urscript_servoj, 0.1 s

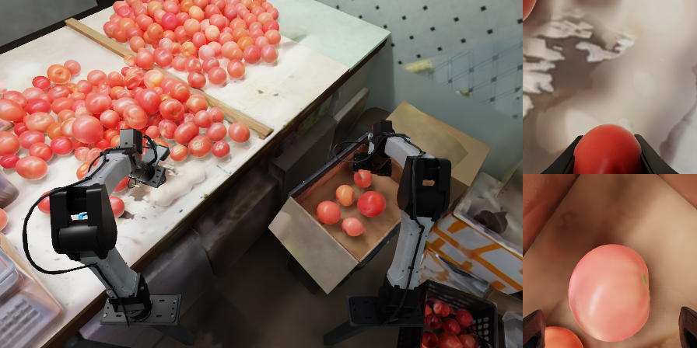R joints -4 129 97 -43 2 5, 484 -386 5, 25 -5 -97, -17 -99 0, 86. L joints 6 99 68 -38 10 24, 390 353 77, 37 -14 -92, -34 -94 1, 32. Camera -165 27 923, 57 -2 -82, 0 -100 2
servoj([-0.0748, 2.2547, 1.6865, -0.7535, 0.0268, 0.0891]) # right
rq_move(32) # right
servoj([0.1016, 1.7314, 1.1919, -0.6655, 0.1798, 0.4105]) # left
rq_move(173) # left

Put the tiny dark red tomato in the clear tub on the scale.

servoj([-0.0726, 2.2217, 1.7769, -0.8848, 0.0317, 0.0913]) # right
servoj([0.1513, 1.6462, 1.1981, -0.7535, 0.1577, 0.3768]) # left
rq_move(179) # left
